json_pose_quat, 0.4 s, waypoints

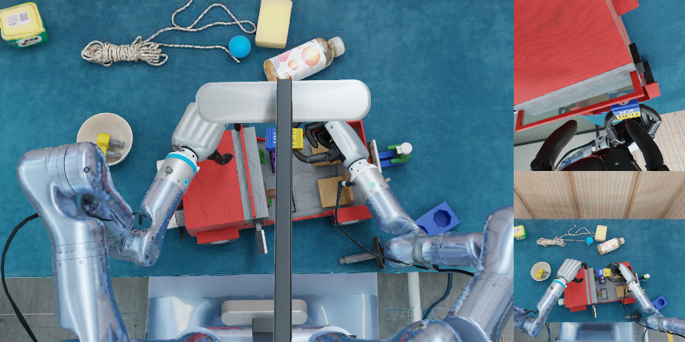R 415 -61 143, 0 100 3, 100 0 3, 39, tips -33 96 116, -52 126 135, -53 87 95, -55 85 65, -70 83 53. L 394 62 194, -11 -67 -74, 95 -29 12, 46, tips 24 96 122, 45 129 140, 38 76 82, 48 75 63, 62 70 51. Camera 49 14 1346, 25 0 -97, 0 -100 0
{"right": {"position": [0.415, -0.061, 0.143], "rotation": [0.502, -0.484, -0.499, -0.515], "gripper": 0.039, "thumb": [-0.033, 0.096, 0.116], "index": [-0.052, 0.126, 0.135], "middle": [-0.053, 0.087, 0.095], "ring": [-0.055, 0.085, 0.065], "little": [-0.070, 0.083, 0.053]}, "left": {"position": [0.394, 0.062, 0.194], "rotation": [0.258, 0.760, 0.539, -0.254], "gripper": 0.046, "thumb": [0.024, 0.096, 0.122], "index": [0.045, 0.129, 0.140], "middle": [0.038, 0.076, 0.082], "ring": [0.048, 0.075, 0.063], "little": [0.062, 0.070, 0.051]}}

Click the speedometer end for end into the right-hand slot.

{"right": {"position": [0.409, -0.056, 0.117], "rotation": [0.538, -0.460, -0.539, -0.457], "gripper": 0.000}, "left": {"position": [0.371, 0.112, 0.181], "rotation": [0.307, 0.714, 0.564, -0.278], "gripper": 0.044, "thumb": [0.024, 0.096, 0.121]}}
